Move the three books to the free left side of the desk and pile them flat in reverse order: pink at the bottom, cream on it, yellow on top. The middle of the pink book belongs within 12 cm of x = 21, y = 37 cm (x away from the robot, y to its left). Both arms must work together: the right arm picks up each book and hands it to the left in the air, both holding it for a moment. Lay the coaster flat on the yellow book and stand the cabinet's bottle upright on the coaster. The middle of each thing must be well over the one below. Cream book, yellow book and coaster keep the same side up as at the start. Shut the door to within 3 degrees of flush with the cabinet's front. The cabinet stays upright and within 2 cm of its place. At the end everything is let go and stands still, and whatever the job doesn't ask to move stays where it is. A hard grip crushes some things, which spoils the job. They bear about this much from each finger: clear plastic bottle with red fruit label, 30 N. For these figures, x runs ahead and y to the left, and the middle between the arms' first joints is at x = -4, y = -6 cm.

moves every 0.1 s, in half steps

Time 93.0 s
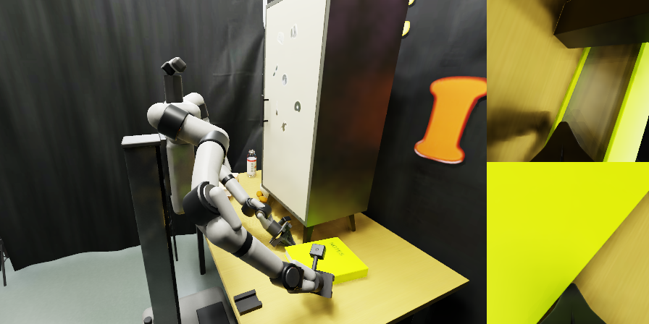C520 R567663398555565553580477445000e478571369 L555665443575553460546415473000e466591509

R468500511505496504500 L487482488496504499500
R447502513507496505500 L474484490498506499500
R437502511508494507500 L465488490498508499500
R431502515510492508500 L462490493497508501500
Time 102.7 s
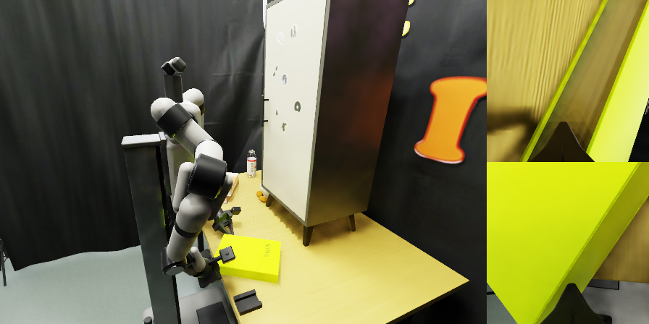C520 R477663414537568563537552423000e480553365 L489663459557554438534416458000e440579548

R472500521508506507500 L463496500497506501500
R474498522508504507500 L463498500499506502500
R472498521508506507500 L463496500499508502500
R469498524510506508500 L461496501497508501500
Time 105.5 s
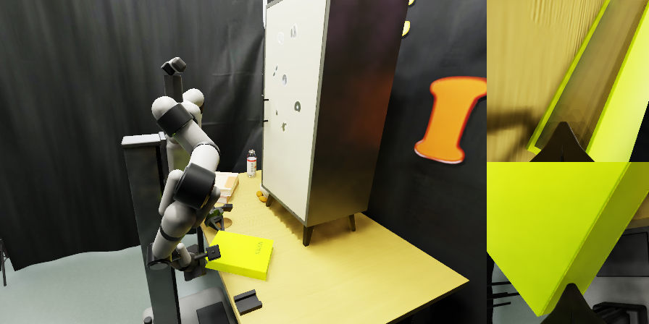C520 R466663420537566566528560425000e474557364 L478663465555554436533416457000e435574554

R484492448 L500476539
R487496452 L507480535
R489502452507504505500 L513480555498490488540
R489500457519512507500 L506464565490486481540
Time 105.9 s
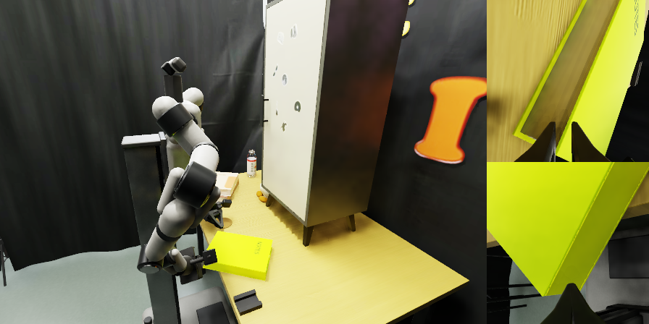C520 R464660416538559571526567430000e474557364 L477656469556547432530412463019e432569557

R488504461509508506500 L501480556496490488540
R489504478512508507500 L493480549494488487540
R497502490523514507500 L494462547486482477540
R493504491527516509500 L480460555484480474532e443476514
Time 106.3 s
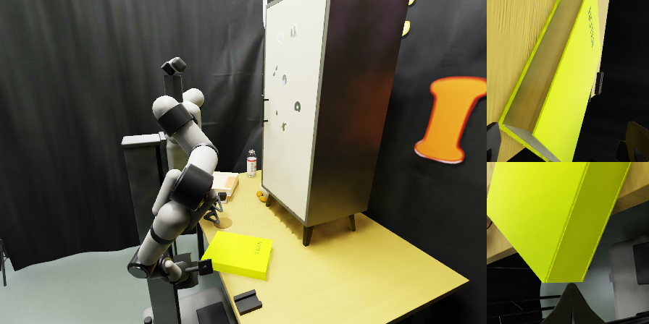C520 R462659414541549577518578440000e471558364 L473649476567532433522405476080e425564560

R487506490528516511500 L471466555486480477515
R492504493529516509500 L478462554484480476505
R493506491524514510500e491518511 L484464552485482479500
R493508491514510508500e499514513 L495480543493486484500
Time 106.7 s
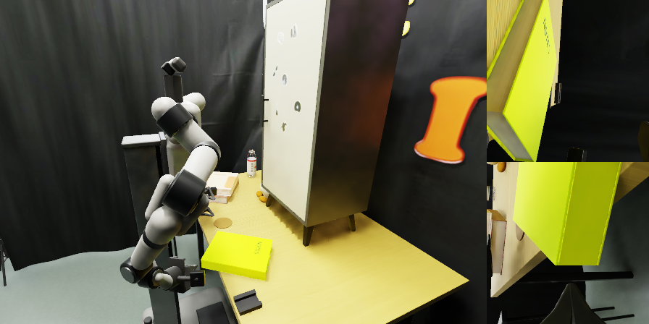C520 R457659413546537581505590456000e468562365 L466640483577513438509401492089e417561561

R514508497513508501540 L498486536496488488500
R535506499512510496540 L501486535496488488500
R508508490509508504540 L498488536497490490500
R491508485506506507536 L500492532499492491500
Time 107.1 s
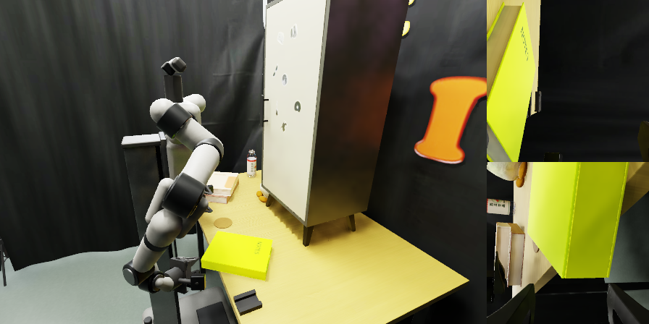C520 R460659415551528582504594466049e467564366 L464636486581503441503400499089e414560561

R494508487504504506522 L503496531499492491500
R501508487503504503510 L506500528500492494500
R502512486513508505500 L508504523505494498500
R499516487524514510500 L509508521507496499500
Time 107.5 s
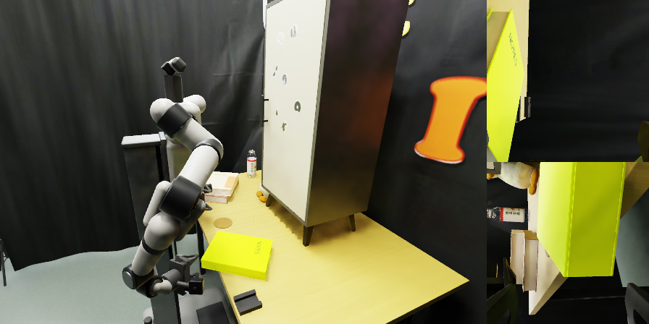C520 R460659415554520582500597476064e464566366 L463635487583499444500400502089e413560561

R498520488528518511500 L510508519507498499500
R498520488528518511500 L510508517507498499500
R498516488514510508500 L510506517505498498500
R498510488 L507506514
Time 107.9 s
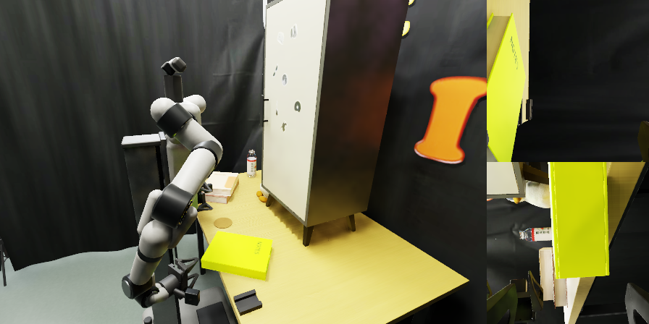C520 R459661415560510579494600492064e460572368 L464635488583499444499400500089e413560561

R501508487 L504506510
R501506487 L502502505
R501506487 L502500505
R501506487
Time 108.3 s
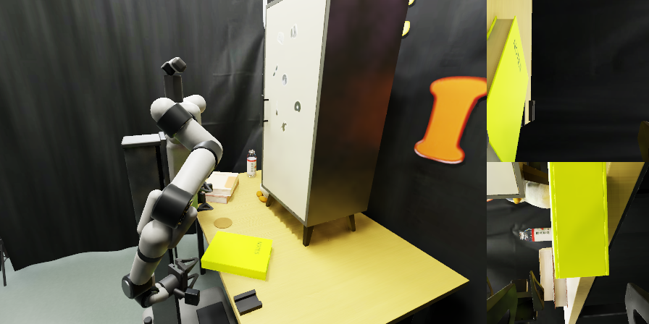C520 R459661415560510579494600492064e460572368 L464635489583499444499400500089e413560562

R502506490
R501504492
R500502494
hold
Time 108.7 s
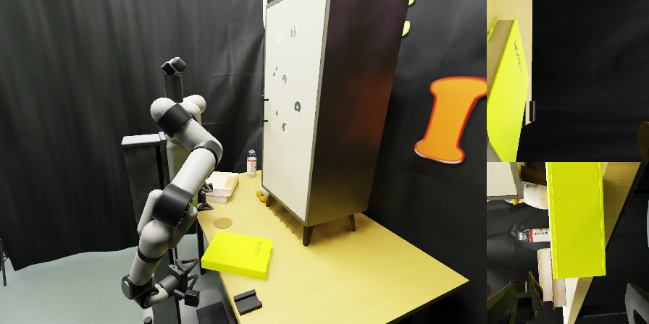C520 R459662414560511579493599492064e460571368 L464635489583500444499400499089e413560562

hold
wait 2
R519506516
R539510533500496500500
R549508544
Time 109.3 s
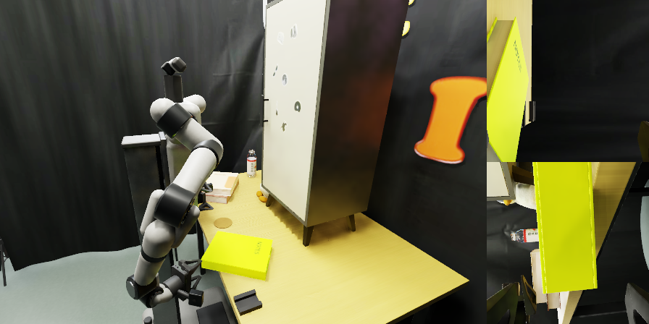C520 R463664416559513580492599489064e461571368 L465635489583499444499400499089e413560562

R550504548
R538504550
R532502549
R519500533503498499460
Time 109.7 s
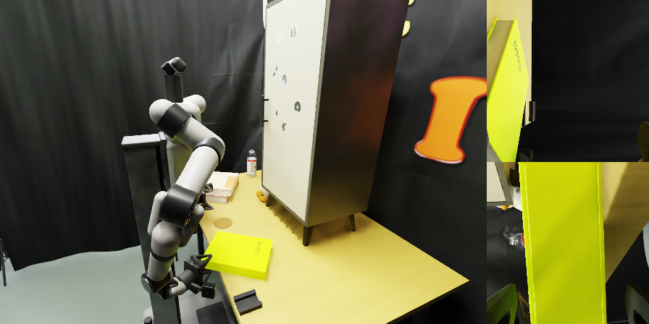C520 R471665424559513580493599490057e463572368 L465635489583499444499400499089e413560562

R507498516503498499460
R500498506503500499460
R499498504500500500460
R499498504500500500460
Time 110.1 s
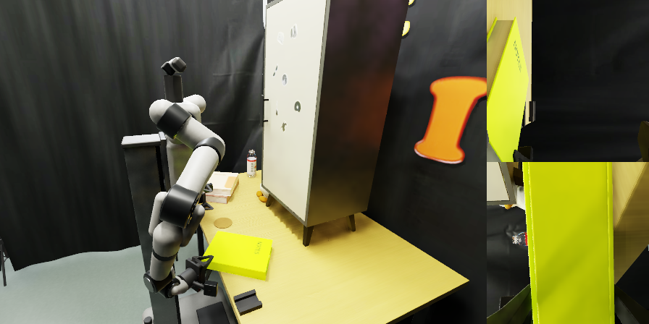C520 R471664425558511580494599491042e463572368 L465635489583499444499400499089e413560562

R500498504500500500460
R500498506
R500498504
R499476504505500498490
R500454504509500493490
R501442507511500489490
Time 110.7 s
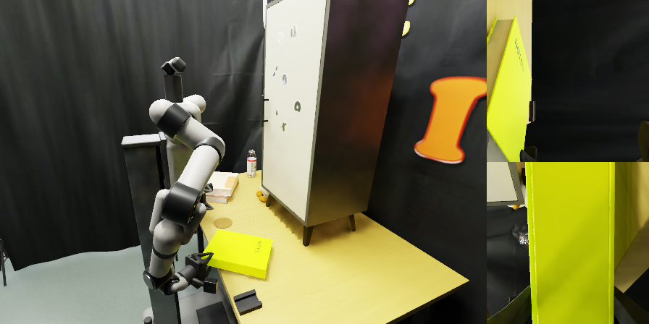C520 R471660425559509580494600493040e465570368 L465635489583499444499400499089e413560562

R503440508511498489461
R511436532513498490462
R521432554513498488462
R526448547512498487490
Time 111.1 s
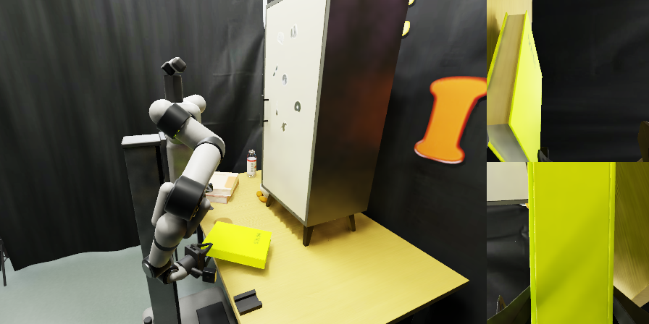C520 R471652430559506580494600497039e468566367 L465635489583499444499400499089e413560562

R529454551509498489490
R528456559504498491490
R526452560508498490490
R531448562512498487490
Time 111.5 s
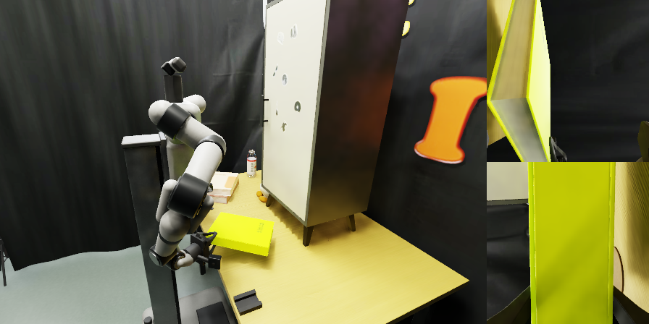C520 R475647438559506580495600496039e469564367 L465635489583499444499400499089e413560562

R534452565507498488490
R527452561508498490490
R528450559511500489490 L512500487
R526456554509500489490 L522500478
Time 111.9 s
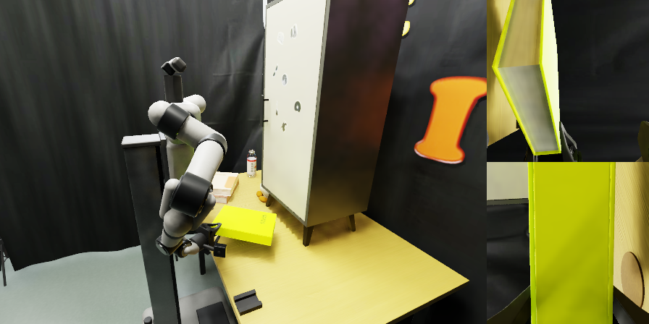C520 R478643447559507581494600496039e470564367 L465636489583500444499400499089e413560562

R528456554509498489490 L526500474
R527454550510498487490 L524498477
R521462534509500489490 L515496484
R513470520509500489490 L516496483
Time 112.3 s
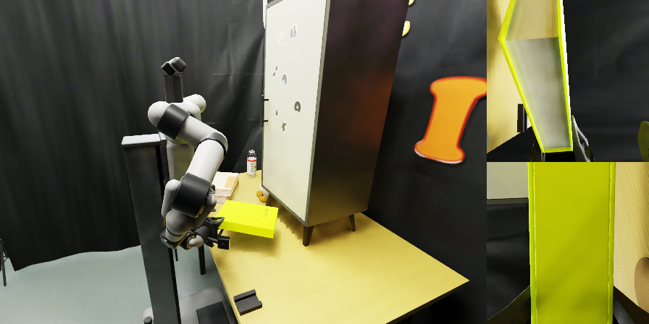C520 R480640453559506581495600496039e471564367 L468637486583501445500400498089e415562561

R511474515508500490490 L516496481
R511474515508500490490 L520494478
R511474515508500490490 L516494481
R511472515509500489490 L516494483
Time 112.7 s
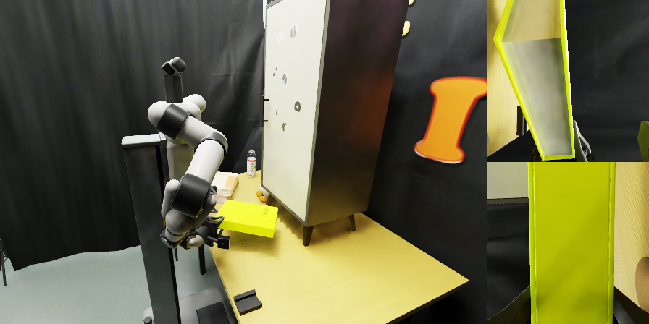C520 R480639453559505581496600497039e471565367 L470637484583501445500400499089e415564560

R510476513508500490490 L516494483
R508486507507500494490 L516494481
R504494501 L513494484
L509494489
